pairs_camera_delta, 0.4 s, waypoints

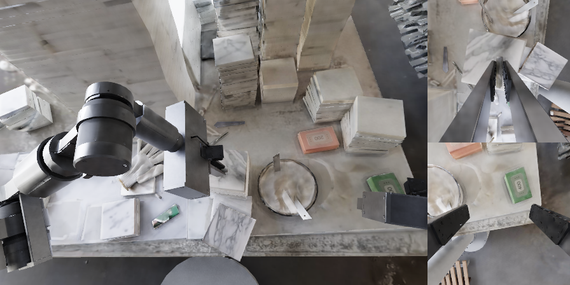R 354 132 500, 18 18 97, 97 10 -20, 94. L 11 64 571, 46 37 81, 6 90 -44, 9. Camera 696, -15 -43 -89

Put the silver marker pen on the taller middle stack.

L: position x=+7 y=+9 z=+10 rotation rx=-0.4 ry=-0.1 rz=-0.1 grip=-9
